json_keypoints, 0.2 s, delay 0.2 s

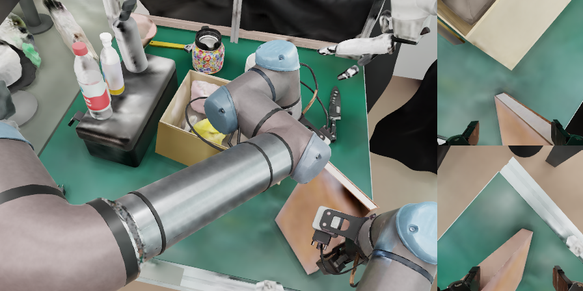R 313 -292 188, 34 1 -94, -52 83 -18, 88. L 494 -213 183, -17 -22 -96, 27 -95 17, 87. Camera 20 -13 888, 62 -5 -78, -3 -100 3
{"right": {"points": [271.6, -293.9, 300.4, 340.8, -337.1, 197.2, 284.6, -247.3, 178.1]}, "left": {"points": [515.3, -186.4, 298.5, 508.6, -263.8, 192.5, 480.1, -162.1, 174.3]}}

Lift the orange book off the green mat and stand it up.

{"right": {"points": [252.9, -251.2, 292.0, 328.9, -308.8, 201.5, 274.5, -223.3, 165.3]}, "left": {"points": [494.0, -144.5, 292.6, 493.2, -237.7, 199.9, 466.7, -140.1, 164.1]}}
